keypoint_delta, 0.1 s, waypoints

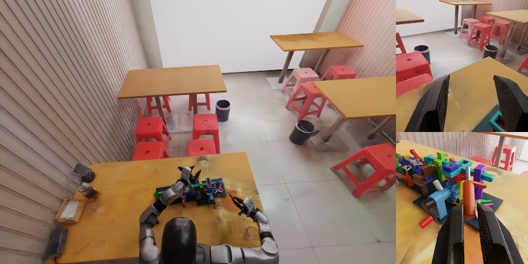R 169 951 350, -70 14 70, 70 0 71, 11. L -35 869 499, 58 12 80, 81 -7 -58, 42. Camera 1085, -2 74 67, 100 3 0

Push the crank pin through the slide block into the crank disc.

R501501501506498507490498491 L477495482535523439556493471
